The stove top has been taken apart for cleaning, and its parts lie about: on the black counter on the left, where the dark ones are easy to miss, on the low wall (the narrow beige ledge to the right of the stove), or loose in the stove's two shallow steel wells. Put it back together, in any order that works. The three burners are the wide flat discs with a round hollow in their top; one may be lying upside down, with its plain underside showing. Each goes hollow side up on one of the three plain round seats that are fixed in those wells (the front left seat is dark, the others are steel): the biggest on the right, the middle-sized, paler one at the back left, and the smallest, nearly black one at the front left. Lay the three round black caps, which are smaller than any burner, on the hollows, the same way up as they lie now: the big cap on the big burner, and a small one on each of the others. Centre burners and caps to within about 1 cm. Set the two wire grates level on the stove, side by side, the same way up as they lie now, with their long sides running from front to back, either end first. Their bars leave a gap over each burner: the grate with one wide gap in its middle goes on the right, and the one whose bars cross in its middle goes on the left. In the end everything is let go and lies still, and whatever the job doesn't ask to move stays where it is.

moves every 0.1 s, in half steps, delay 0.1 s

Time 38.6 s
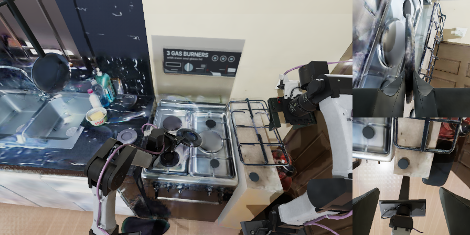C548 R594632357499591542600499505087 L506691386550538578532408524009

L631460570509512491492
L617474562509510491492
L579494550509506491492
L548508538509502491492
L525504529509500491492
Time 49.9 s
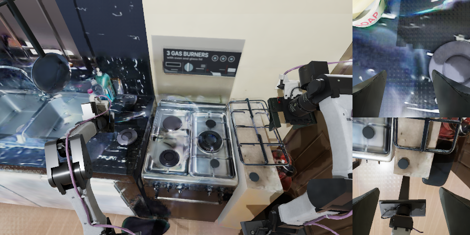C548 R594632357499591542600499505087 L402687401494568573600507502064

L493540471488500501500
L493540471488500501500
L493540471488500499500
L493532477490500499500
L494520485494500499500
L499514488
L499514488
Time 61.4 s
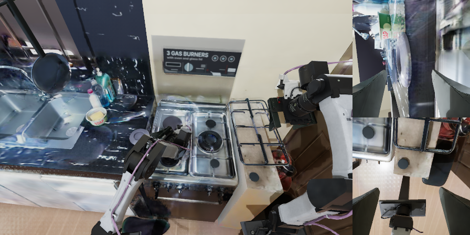C548 R594632357499591542600499505087 L462704397434524571528596494064

L495506509
L495508507500494504500
L495508505500494504500
L495508507502494502500
L495506509506494501500
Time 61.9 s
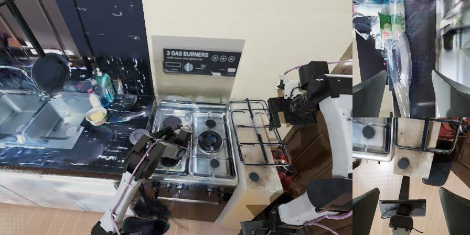C548 R594632357499591542600499505087 L462704397434524571527596493064

L495506509506494501500
L495506509504494500500
L495506509504494500500
L495506509504496500500
L497506510504496500500
L497506510504496500500
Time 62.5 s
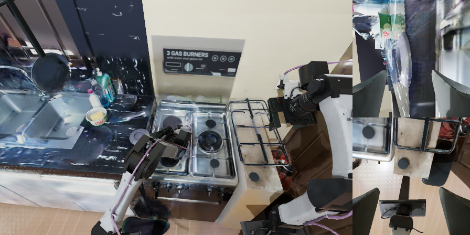C548 R594632357499591542600499505087 L462704397434524571528596494064

L495506507
L495506507
L481506510502492502500
L466506514502490502500
L454506515504488502500
L442506517502484502500
L436510515500484504500
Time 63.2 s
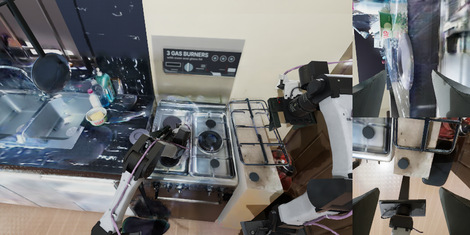C548 R594632357499591542600499505087 L459704398432523570529596496064

L438510513500486504500
L448510512500488504500
L457512507498490504500
L469514504498492504500
L478514501498494504500
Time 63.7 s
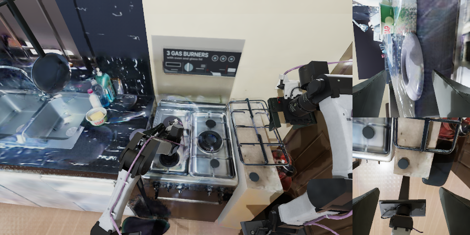C548 R594632357499591542600499505087 L451703400428523566529596499064

L482514502498494504500
L482514502498494504500
L482514502498494504500
L482514502498494504500
L482514502498494504500
L482514502498494504500
L482514502498494504500
L486512502498496504500
L492506503
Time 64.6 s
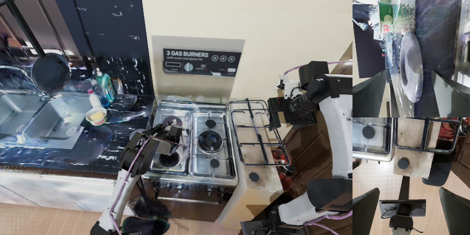C548 R594632357499591542600499505087 L449705399427523565528596498064

L498498504
L502494504
L502494504
L502494504
L502494504
L502494504
L502494504
L502494504
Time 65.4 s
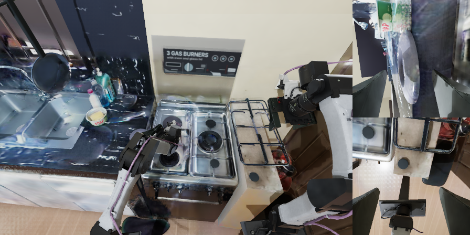C548 R594632357499591542600499505087 L449706399426523564527596497064

L502496504
L502496504
L502498504
hold
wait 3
L500500502502500498460
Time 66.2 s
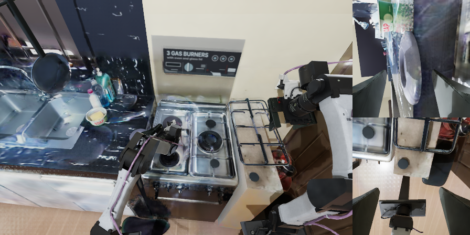C548 R594632357499591542600499505087 L449705400426522564527596497064

L500500500500500498460
L500500500500500500460
L500500500500500500475
L500500500500500500485
L502510500501502494490
